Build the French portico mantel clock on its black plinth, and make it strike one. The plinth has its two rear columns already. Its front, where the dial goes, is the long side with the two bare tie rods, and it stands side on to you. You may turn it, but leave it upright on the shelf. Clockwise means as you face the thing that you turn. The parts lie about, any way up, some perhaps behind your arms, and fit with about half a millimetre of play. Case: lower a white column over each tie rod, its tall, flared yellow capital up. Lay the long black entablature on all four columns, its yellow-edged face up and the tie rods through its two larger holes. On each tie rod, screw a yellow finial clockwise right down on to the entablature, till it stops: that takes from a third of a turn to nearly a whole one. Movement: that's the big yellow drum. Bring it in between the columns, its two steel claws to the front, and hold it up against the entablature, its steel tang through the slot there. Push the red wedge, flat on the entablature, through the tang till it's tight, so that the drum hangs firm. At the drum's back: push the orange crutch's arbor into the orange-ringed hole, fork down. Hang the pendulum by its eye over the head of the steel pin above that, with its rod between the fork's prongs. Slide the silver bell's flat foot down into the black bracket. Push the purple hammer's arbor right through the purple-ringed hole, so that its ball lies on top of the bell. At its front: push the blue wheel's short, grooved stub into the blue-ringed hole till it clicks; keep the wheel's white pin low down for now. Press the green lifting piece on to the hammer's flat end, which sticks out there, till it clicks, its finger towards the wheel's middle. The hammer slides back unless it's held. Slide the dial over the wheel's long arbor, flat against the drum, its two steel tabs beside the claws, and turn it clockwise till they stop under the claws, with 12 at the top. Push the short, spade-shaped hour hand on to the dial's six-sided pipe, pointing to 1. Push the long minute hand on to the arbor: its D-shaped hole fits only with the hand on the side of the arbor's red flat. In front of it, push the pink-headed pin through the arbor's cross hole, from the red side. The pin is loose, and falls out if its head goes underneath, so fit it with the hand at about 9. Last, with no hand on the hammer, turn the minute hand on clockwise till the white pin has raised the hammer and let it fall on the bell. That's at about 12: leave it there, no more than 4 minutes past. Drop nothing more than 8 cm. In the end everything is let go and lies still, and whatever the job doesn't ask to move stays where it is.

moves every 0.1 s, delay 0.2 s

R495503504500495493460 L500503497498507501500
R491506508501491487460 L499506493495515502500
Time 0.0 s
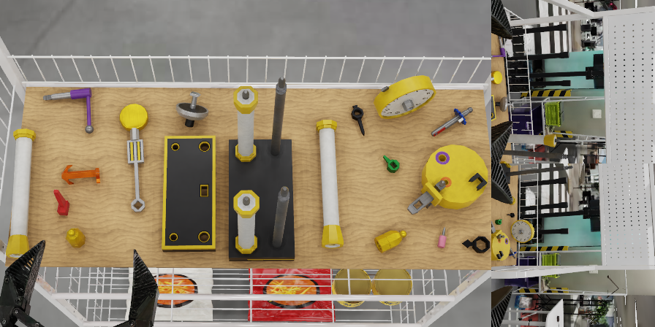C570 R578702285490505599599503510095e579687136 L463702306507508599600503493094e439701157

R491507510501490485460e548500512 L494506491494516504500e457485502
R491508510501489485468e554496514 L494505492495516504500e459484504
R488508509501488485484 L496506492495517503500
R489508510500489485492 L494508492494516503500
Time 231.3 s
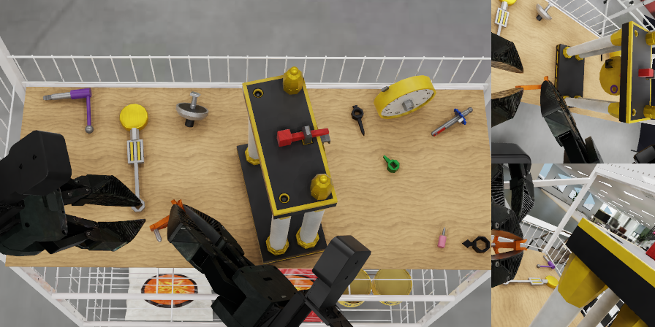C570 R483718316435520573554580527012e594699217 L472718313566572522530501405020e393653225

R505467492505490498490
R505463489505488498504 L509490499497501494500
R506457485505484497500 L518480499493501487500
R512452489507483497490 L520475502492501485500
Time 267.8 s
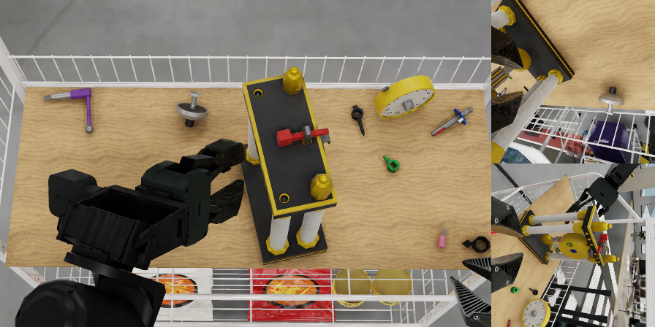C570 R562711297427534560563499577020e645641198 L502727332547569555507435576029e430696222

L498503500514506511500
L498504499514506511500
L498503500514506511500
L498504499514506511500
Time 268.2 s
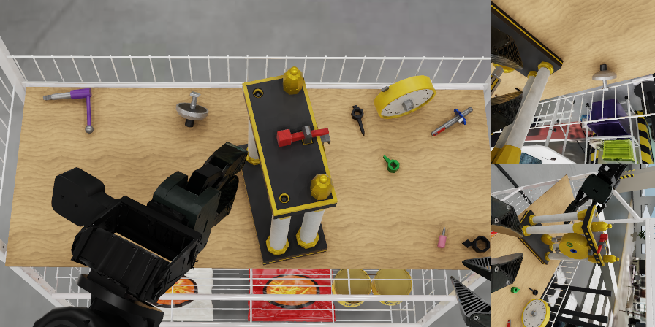C570 R562711297427534560563499577020e645641198 L501728333540564566525423559029e426695220

L498503500514506511500
L498505499514506511500
L498504500514506511500e496501493
L497506500513507511500
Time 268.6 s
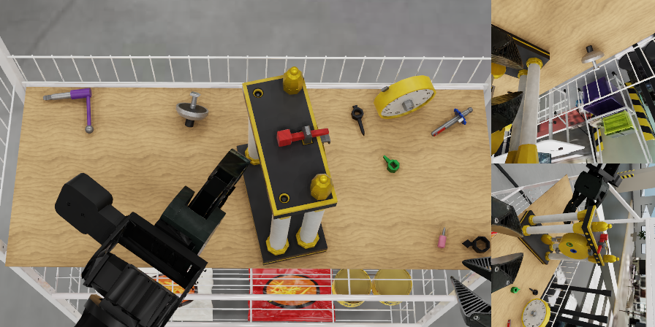C570 R562711297427534560563499577020e645641198 L500728333536555576542418539029e422694218

L497506500513508511500
L495506501513508512500
L497504501512509511500
L496504502513509511500
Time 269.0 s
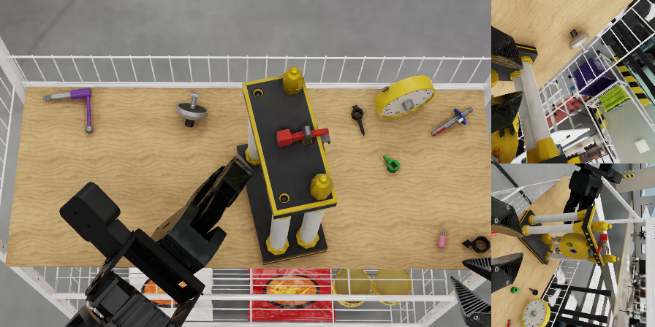C570 R562711297427534560563499577020e645641198 L499729334536544582559421516029e419693216

L495504503513508511500
L496506501512508511500
L496504502513508511500
L495504502513508511500
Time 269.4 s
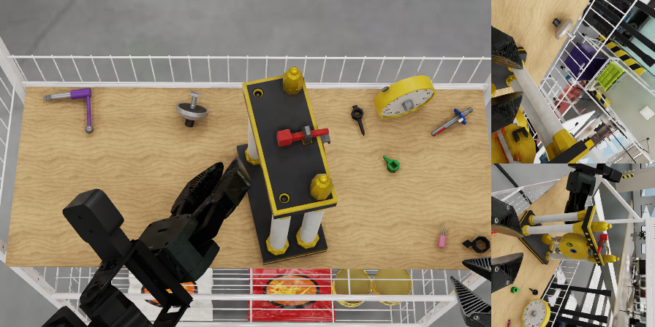C570 R562711297427534560563499577020e645641198 L498730334541534585572431493029e416691216

L495504502513508511500
L495504503513509511500
L495505502512509512500
L494504503511509512500
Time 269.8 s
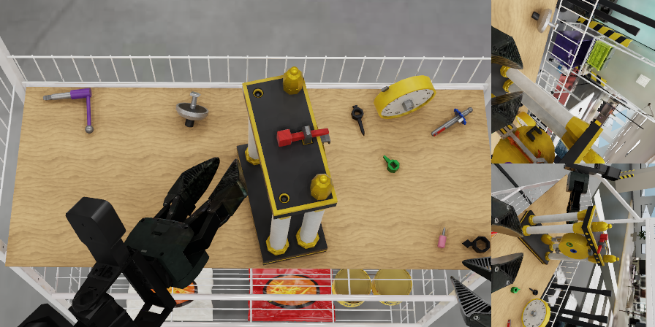C570 R562711297427534560563499577020e645641198 L498730335547524585580447471029e414690217

L495503503511509512500
L494503503512509512500e500498503
L495504502511509512500e500499503
L494505504511509512500
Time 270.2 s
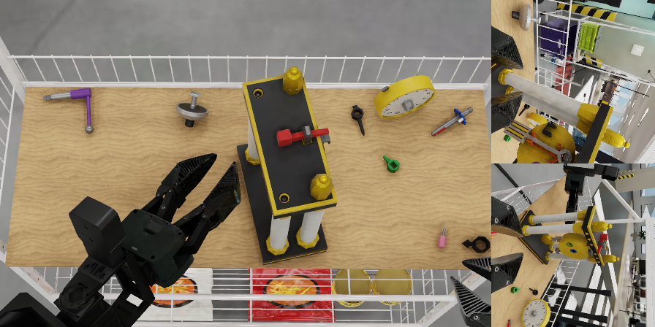C570 R562711297427534560563499577020e645641198 L497731335556519581582469451029e413688219

L496503504511510512500
L495504504511509512500
L496503503511509512500
L497503502506505507500
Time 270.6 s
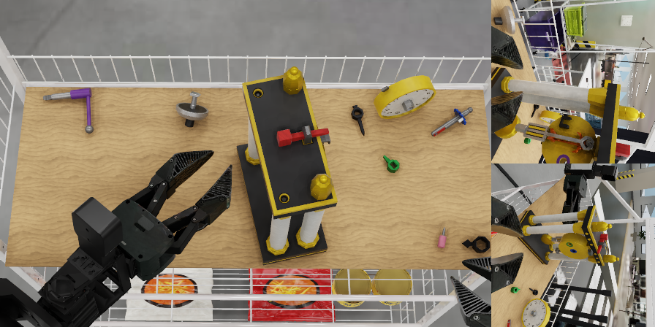C570 R562711297427534560563499577020e645641198 L495732336564517575577493436029e413686221

L499500502
L501501499
hold
hold
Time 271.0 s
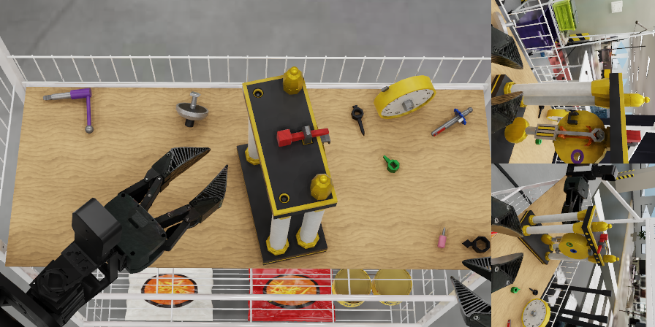C570 R562711297427534560563499577020e645641198 L494733337567517572573504432029e413685223

L500501500505504506500
L499502501510509511500
L496502504511509513500
L495503504510508513500
L497502503509509513500
L496502503509509514500
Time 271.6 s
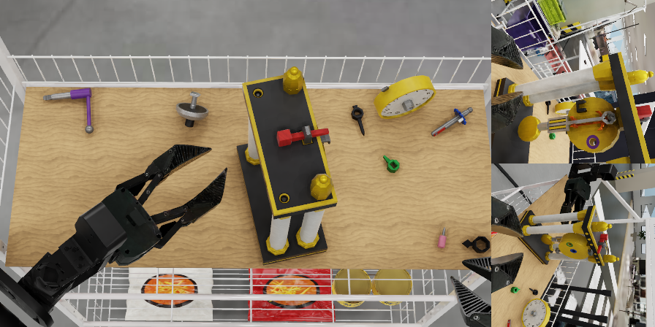C570 R562711297427534560563499577020e645641198 L494733336572519566562524425029e414684226

L496501503510509514500
L495502503510509514500
L495503504510508514500
L497502504510508514500
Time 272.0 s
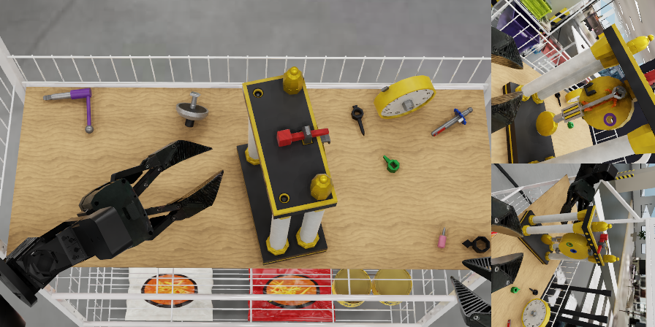C570 R562711297427534560563499577020e645641198 L493734337576526559544546423029e414680230

L497502503509509513500
L497501503509509513500
L496502504510508514500
L496501504510508515500
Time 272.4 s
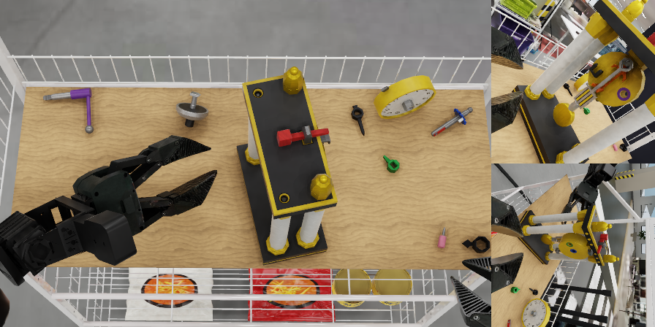C570 R562711297427534560563499577020e645641198 L492736337578535553522563426029e414677234

L496501504510507515500
L496500504510507515500
L497500502509507515500
L497499503509507514500e496494502
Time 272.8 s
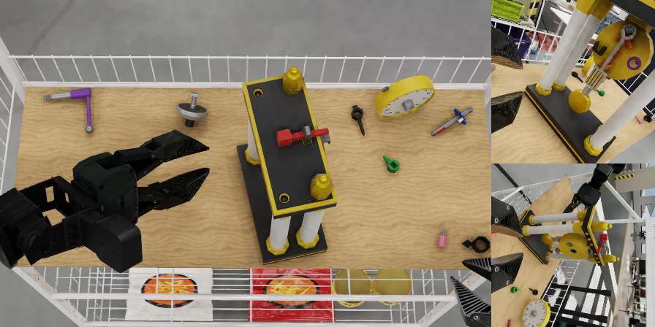C570 R562711297427534560563499577020e645641198 L490737338574545549497575434029e414673237

L497501502510507514500e497495501
L497500503510507514500
L497500502510507515500
L497499503510507515500
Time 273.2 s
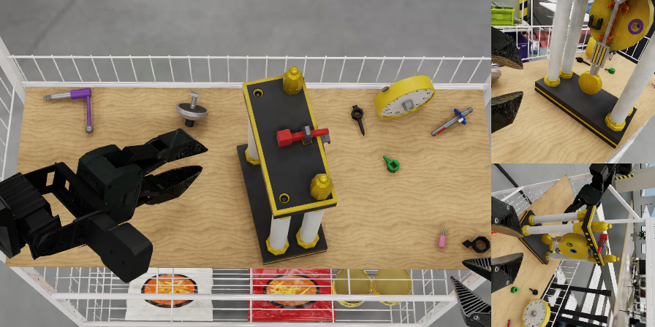C570 R562711297427534560563499577020e645641198 L488739339568555548473580447029e413669238

L498501501509507515500
L497500502510506515500
L497501502510506514500
L498501501510506514500
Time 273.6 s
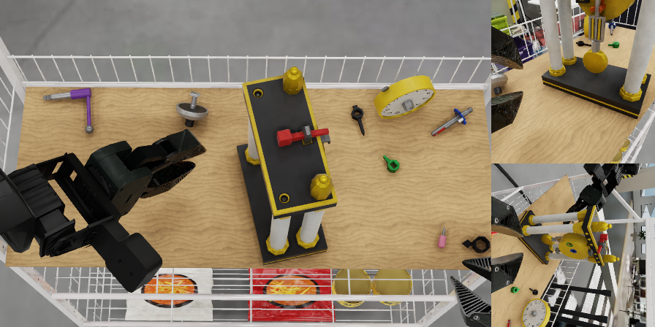C570 R562711297427534560563499577020e645641198 L487739340559563550450577462029e411666239

L497501502511506515500
L498501502510506515500
L498501501510506514500
L498500502511506514500
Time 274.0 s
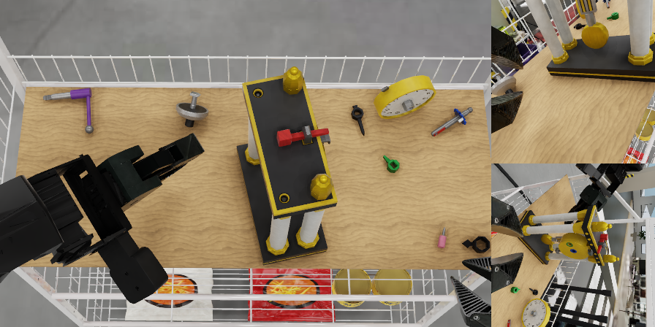C570 R562711297427534560563499577020e645641198 L485740341548568556430568478029e410664239

L497502501510505515500
L497501502510505515500
L499501501511506514500
L499501501511507514500
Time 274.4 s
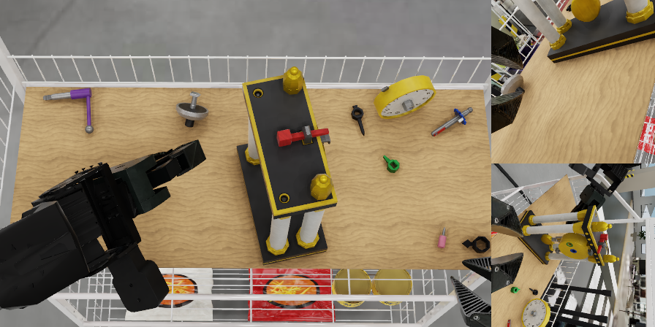C570 R562711297427534560563499577020e645641198 L483741342537569562415552493029e410663240

L499503501511506514500
L499501502512506513500e502505499
L500503500511507513500
L498504500511506513500
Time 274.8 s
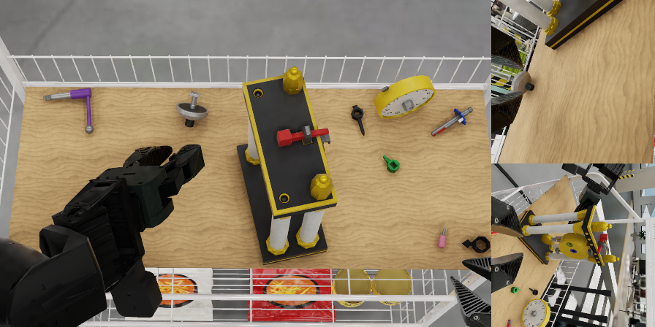C570 R562711297427534560563499577020e645641198 L481741344528565571406532509029e411663240

L498503502511506513500
L499504502511506513500
L500504505507503509500
L500506506503501504500
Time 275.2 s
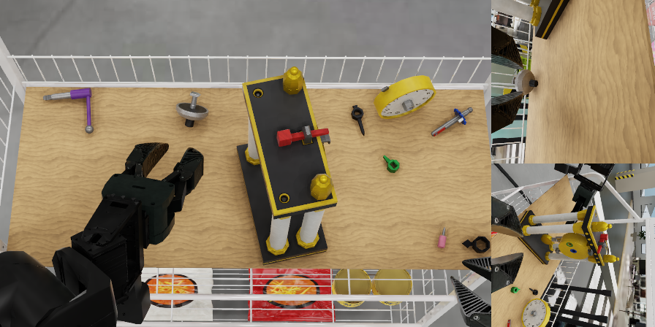C570 R562711297427534560563499577020e645641198 L480743345523557579403509521029e412665240

L500504507
L500505506501500501500
L501505506501501502500
L501505506
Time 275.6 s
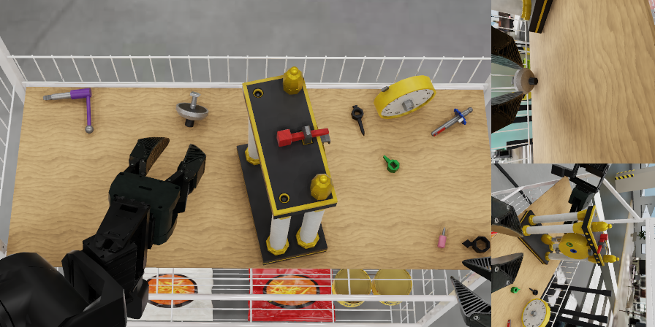C570 R562711297427534560563499577020e645641198 L480744347521555581403502523029e414666242

L499503504501500501500
L500501502
hold
hold
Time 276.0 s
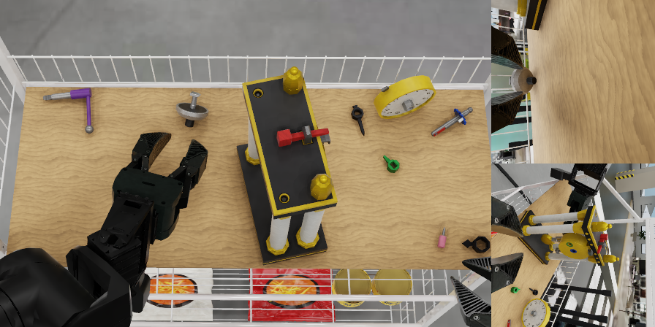C570 R562711297427534560563499577020e645641198 L481745349520554582403500524029e416667243

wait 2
L501504507500502501500
L503508515500503501500
L502508517
L501508516
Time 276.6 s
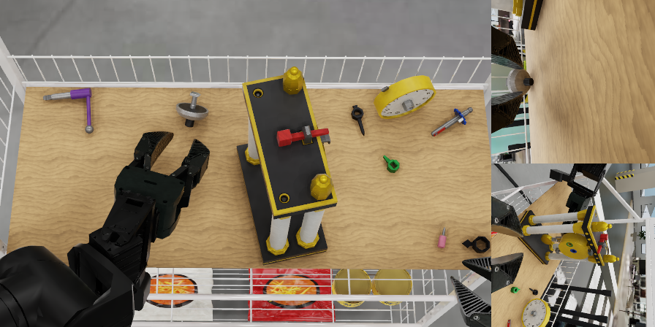C570 R562711297427534560563499577020e645641198 L481747351522554581404500526029e418667243

L501507511
L501505508
L500502506
L501501504
